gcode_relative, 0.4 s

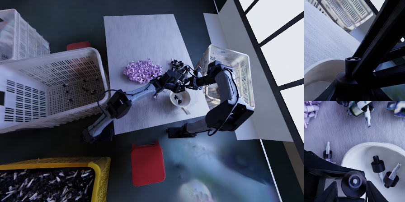R 322 -320 160, 15 51 -85, -18 -83 -53, 32. L 309 -303 132, -4 -93 -36, -69 -24 69, 29. Camera 31 -11 745, 29 -10 -95, -3 -100 9

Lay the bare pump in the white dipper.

T1 G91 G1 X0.6 Y2.6 Z-4.3 A0.0 B0.1 C0.1 S31.7
T2 G91 G1 X-0.1 Y0.2 Z-0.4 A0.0 B0.0 C0.0 S0.0
